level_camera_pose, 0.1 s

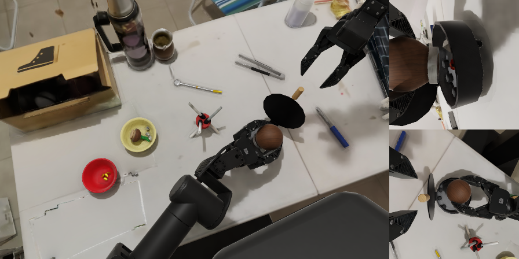R 296 588 334, -22 94 -26, -76 1 65, 51. L 232 761 230, 78 39 48, -44 -20 87, 80. Camera 862, 0 95 31, 100 0 0
R574647334478594474424501565051 L558690307578539548456480587080

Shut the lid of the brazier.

R574647334478594474424501565050 L557690309579534551450489586038
